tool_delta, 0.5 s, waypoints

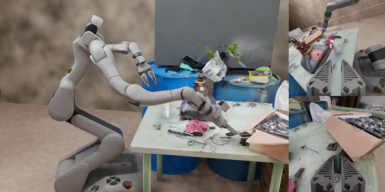R 509 775 1528, 70 67 25, 33 1 -94, 27. L 54 646 2012, 41 65 -64, -91 36 -21, 42. Base. Camera 827, 0 34 94, 100 0 0

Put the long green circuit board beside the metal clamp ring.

R447483389495501502473 L500500500500500500502
